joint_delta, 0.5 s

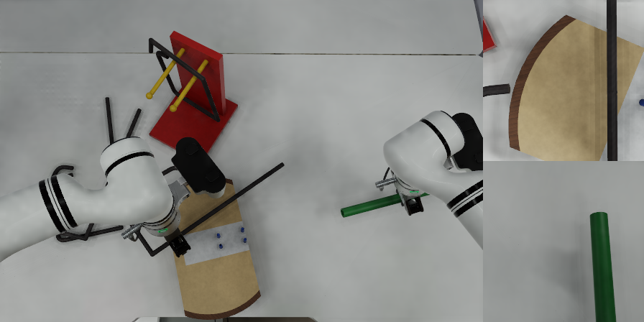R joints 43 98 -113 -62 -145 -89 285, 378 -319 60, 6 -26 -96, -97 -25 1, 18. L joints -59 -99 135 78 116 83 -190, 295 113 81, -4 0 -100, -81 -59 3, 8. Camera 156 -1 864, 34 -1 -94, 0 -100 1

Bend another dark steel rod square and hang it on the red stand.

R500500500500500500500482 L441459518485499497580492
